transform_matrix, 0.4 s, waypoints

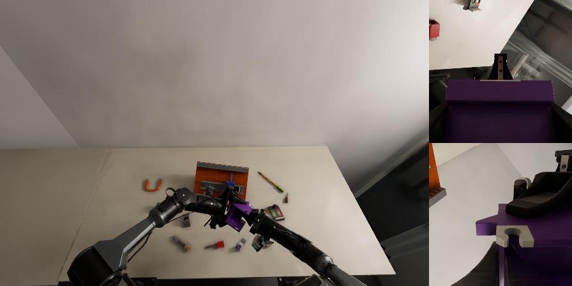R 227 -82 255, 57 82 -1, -62 45 64, 4. L 220 -67 267, 3 -89 -45, 53 -37 77, 72. Camera -52 34 926, 67 -2 -74, -1 -100 2
right matrix: -0.534 -0.621 0.573 0.227 0.360 0.446 0.819 -0.082 -0.765 0.644 -0.015 0.255; gripper: 0.004
left matrix: 0.849 0.527 0.030 0.220 0.262 -0.370 -0.891 -0.067 -0.458 0.765 -0.452 0.267; gripper: 0.072

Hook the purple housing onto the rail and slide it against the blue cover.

right matrix: -0.537 -0.624 0.569 0.227 0.361 0.439 0.823 -0.082 -0.763 0.647 -0.011 0.255; gripper: 0.000
left matrix: 0.846 0.533 0.025 0.219 0.263 -0.375 -0.889 -0.050 -0.465 0.758 -0.457 0.277; gripper: 0.085
